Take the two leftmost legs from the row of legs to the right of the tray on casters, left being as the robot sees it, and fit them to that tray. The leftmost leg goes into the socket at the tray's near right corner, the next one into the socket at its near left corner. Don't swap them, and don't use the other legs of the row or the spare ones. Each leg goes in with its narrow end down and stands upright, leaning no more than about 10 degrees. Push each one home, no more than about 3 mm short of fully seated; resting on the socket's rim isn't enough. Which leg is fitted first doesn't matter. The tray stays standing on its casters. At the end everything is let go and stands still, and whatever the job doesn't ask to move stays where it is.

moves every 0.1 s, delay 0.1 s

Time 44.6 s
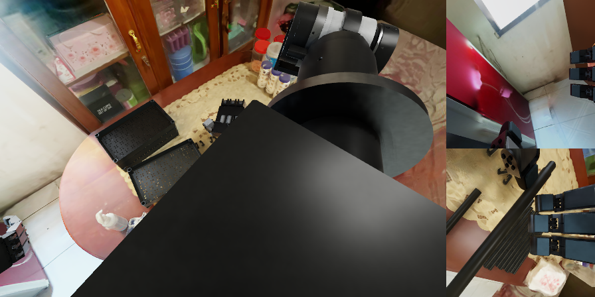C562 R506695381511599508424513437011e558639313 L314685248405532505510514598114e387633183 E448562

R502487495
R502487495
R503488495
R503488496
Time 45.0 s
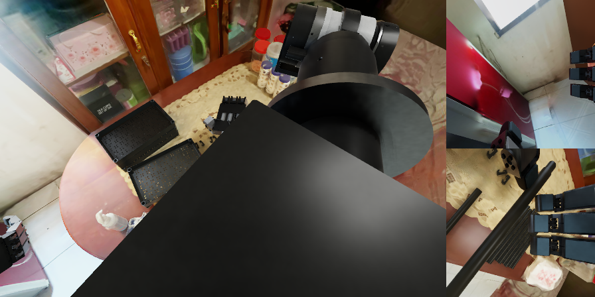C562 R507689379511599509424514437011e561638311 L314685248405532505510514598114e387633183 E448562

R502488495
R502487495
R502487495
R503488495
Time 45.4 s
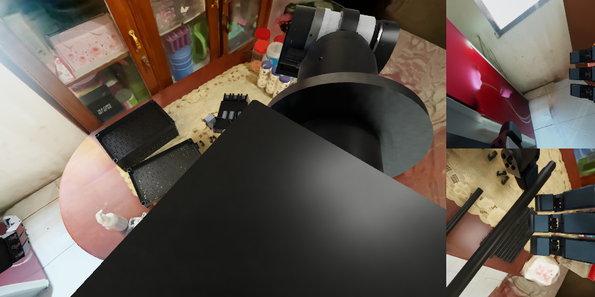C562 R508683377511599509424514437011e564638310 L314685248405532505510514598114e387633183 E448562

R503488494
R503488494
R502488495
R502488495
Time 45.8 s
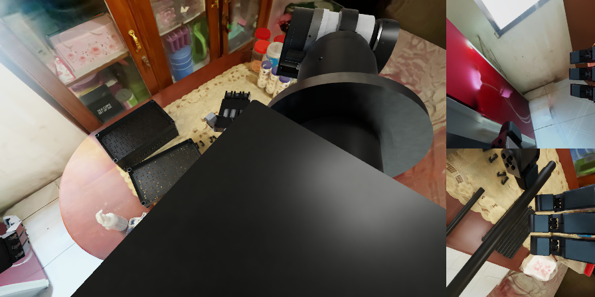C562 R509678375511599509424514437011e566637309 L314685248405532505510514598114e387633183 E448562

R501492496
R501498499
hold
hold
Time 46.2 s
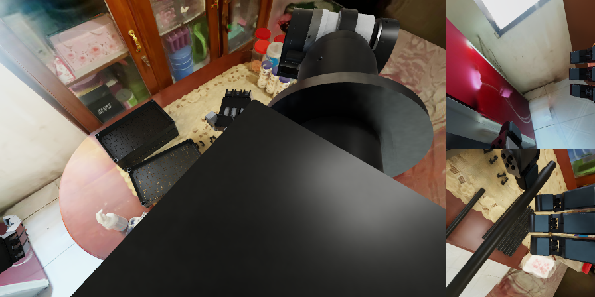C562 R509676374511599509424514437011e567637308 L314685248405532505510514598114e387633183 E448562

hold
R498501500500499500500e501501500
R493501501499497500500e500501501
R486501502499495499500e499502503
R479501502499492498500e497503505
R472501502499490498500e496503507
R467501502499487497500e495504508
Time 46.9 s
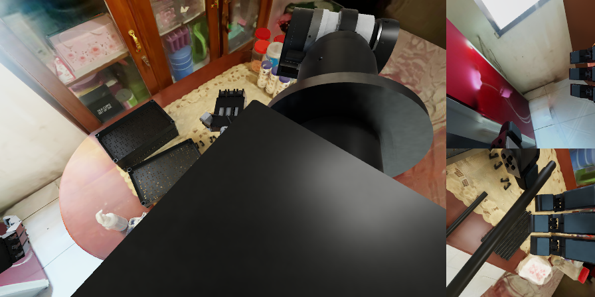C562 R501676375512599508432514428011e566637310 L314685248405532506510514598114e387633183 E448562

R461499502499485496500e495504509
R456498501500483496500e493505510
R451497499501481495500e492505512
R449496497502479494500e491505513
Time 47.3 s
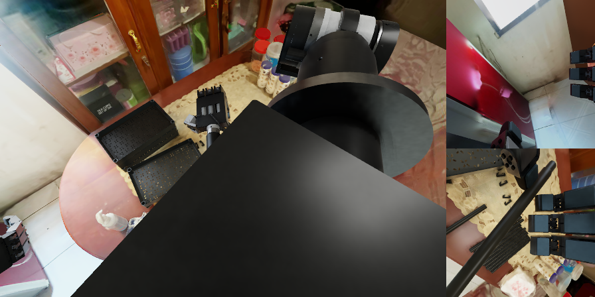C562 R483676375517598511453518414011e563639314 L314685248405532505510514598114e387633183 E448562

R446495494503478493500e490505514
R444493491504477492500e489505516
R443492487506475491500e489505517
R444491483508474491500e490504517
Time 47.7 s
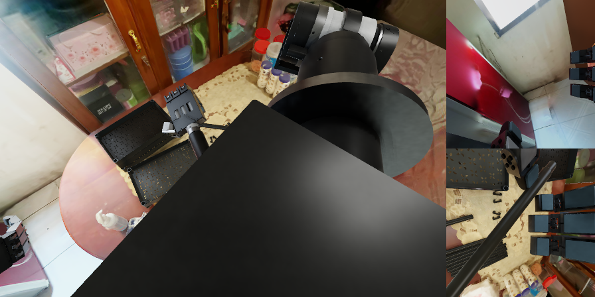C562 R460673371523594524488527405011e559641320 L314685248405532505510514598114e387633183 E448562

R445491480510473490500e489504517
R447490477511473490500e488503519
R450490474513473490500e488503519
R453491471515472489500e488502519
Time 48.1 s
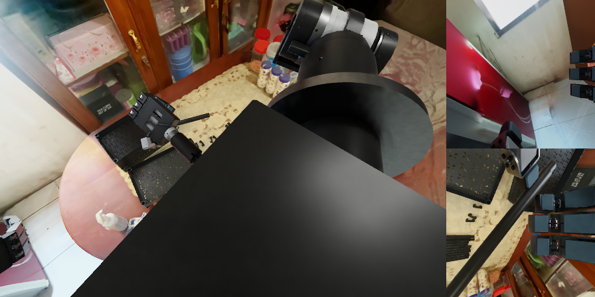C562 R437669361522585548530541414011e555642328 L314685248405532505510514598114e387633183 E448562

R457492469516472489500e488501520
R461494467517473490500e487501521
R466496466519473490500e488500520
R471498465520472490500e489499520
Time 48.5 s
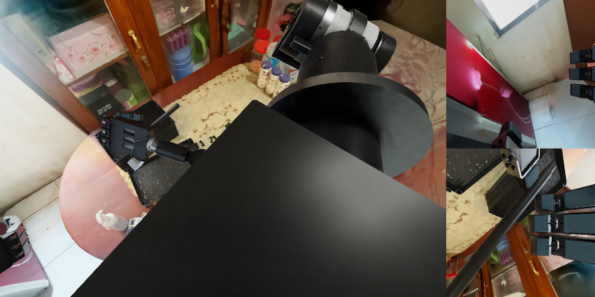C562 R421666347509565575567552447011e549642336 L314685248405532505510514599114e387633183 E448562

R476501465520473491500e489499520
R481504466520474492500e489498520
R486506467520474492500e489497520
R491508470521475492500e490497519
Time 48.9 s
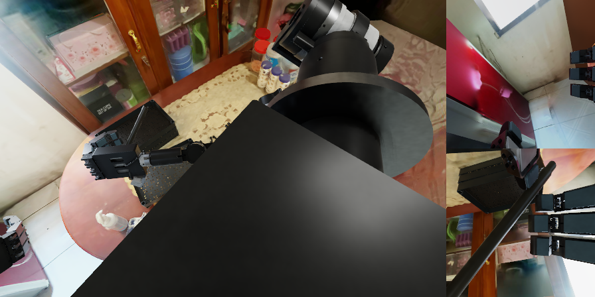C562 R412667332482540590586550495011e545641344 L314685248405532505510514598114e387633183 E448562

R495511471519476492500e491497517
R499513474519476493500e492496517
R503514477518477494500e493496517
R507516480516479494500e493496516
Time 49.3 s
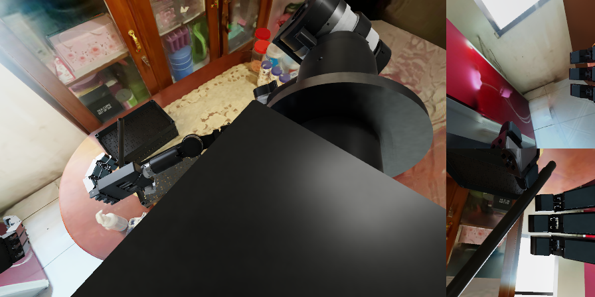C562 R412672320453518586585537538011e541639352 L314685248405532505510514598114e387633183 E448562

R509517483516480494500e493496515
R510517486515481494500e493495514
R512516490513482495500e494496513
R513515492511484495500e496496512
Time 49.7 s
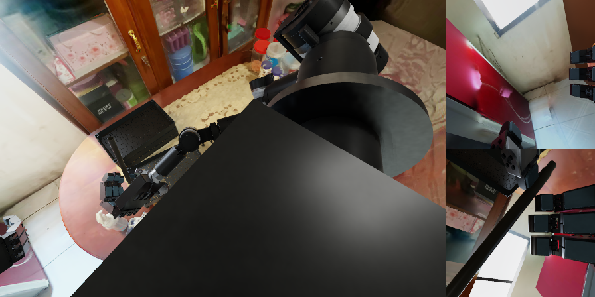C562 R416679314431505572571519567011e539637357 L314685248405532505510514599114e387633183 E448562

R512514494510486495500e496496510
R511512496509488496500e496497509
R510511498507490497500e497497507
R509509498505492497500e498498506
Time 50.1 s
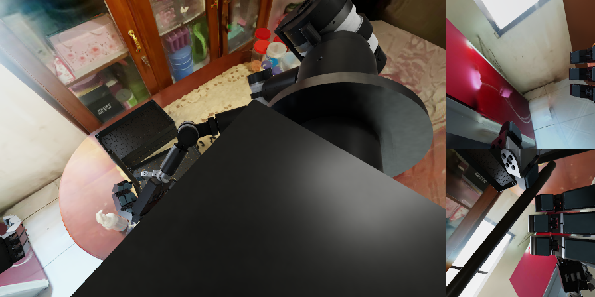C562 R421684311419501558558505581011e537636361 L314685248405532505510514598114e387633183 E448562

R507506499504495498500e498499504
R503503500502497499500e499500502
R501502500e500500501
hold
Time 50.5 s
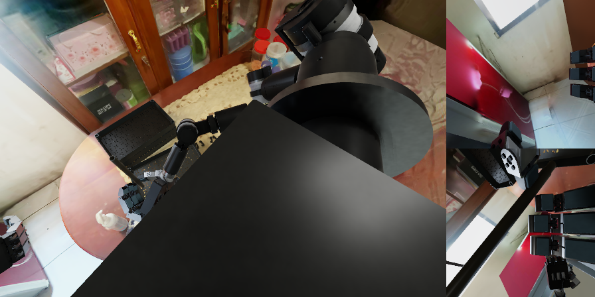C562 R423686311416501554554501584011e537635362 L314685248405532505510514598114e387633183 E448562

hold
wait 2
R499505496
R498509492
R497510490
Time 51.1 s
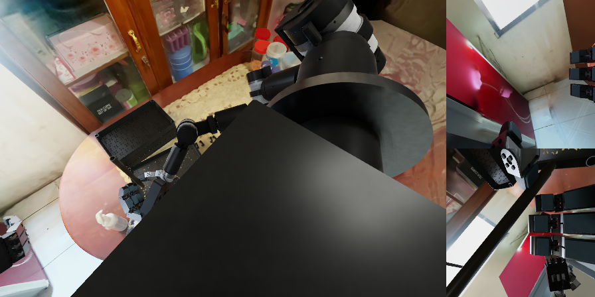C562 R422687310416501554554501584011e536636361 L314685248405532505510514598114e387633183 E448562

R496511490
R497511490
R498510490
R498506494
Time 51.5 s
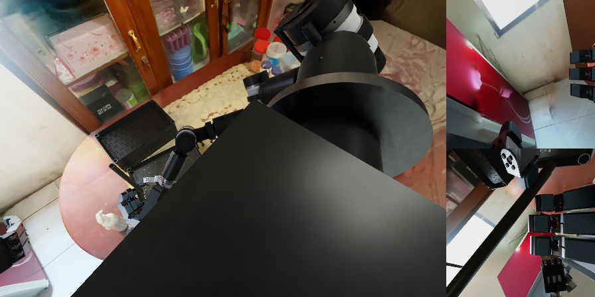C562 R421691307416501554554501584011e534637358 L314685248405532505510514598114e387633183 E448562

R498506494
R498508494
R498508493
R499507494
